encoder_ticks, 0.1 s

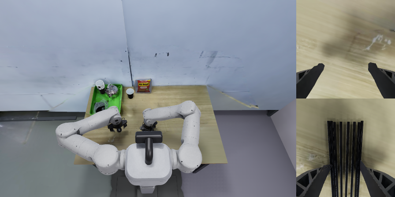R joints 0 -75 -37 -92 -24 -26 48, 346 -13 14, 0 1 -100, -35 94 1, 54. L joints 10 -26 16 -113 20 -16 -68, 330 226 78, 0 0 -100, -35 94 0, 81. Camera -195 12 1309, 56 -2 -83, -1 -100 1
2043,1193,1626,997,1774,1756,2597,54,2157,1749,2231,761,2277,1871,1276,81

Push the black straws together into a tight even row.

2043,1193,1626,995,1774,1756,2596,42,2157,1749,2231,761,2277,1871,1276,82
